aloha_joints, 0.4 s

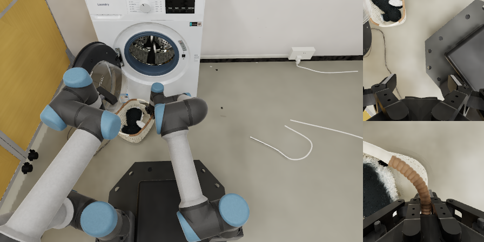R joints -167 -22 65 -134 -79 35, 725 99 122, -3 20 -98, -39 -91 -17, 7. L joints -204 -116 116 -90 -90 18, 333 247 609, 0 -1 -100, -66 -75 1, 85. Camera -182 -39 1388, 56 -4 -83, -6 -100 0
[-3.562, -2.030, 2.021, -1.566, -1.577, 0.306, 1.00, -2.922, -0.385, 1.138, -2.335, -1.373, 0.615, 0.08]

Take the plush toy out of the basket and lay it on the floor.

[-3.562, -2.030, 2.021, -1.566, -1.577, 0.306, 1.00, -2.919, -0.412, 1.181, -2.350, -1.373, 0.618, 0.00]
